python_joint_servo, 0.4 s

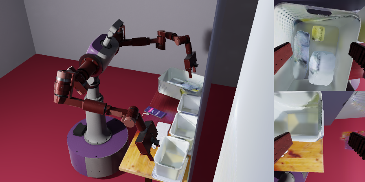R joints 69 33 -51 -74 115 59 10, 663 -631 216, 38 6 -92, -7 -99 -9, 92. L joints -30 67 -12 -73 -78 91 -39, 757 267 216, 25 -5 -97, -18 -98 1, 92. Base. Head 0 36. Camera 860 -1629 1311, -24 79 -56, 96 29 0
right.servo_j([1.202, 0.568, -0.885, -1.291, 2.012, 1.032, 0.181])
right.gripper.move(0.092)
left.servo_j([-0.526, 1.178, -0.207, -1.278, -1.368, 1.580, -0.689])
left.gripper.move(0.092)
base.move(0.000, 0.000, 0.000)
head.move(0.001, 0.637)

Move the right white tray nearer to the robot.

base.move(0.020, 0.004, 0.001)
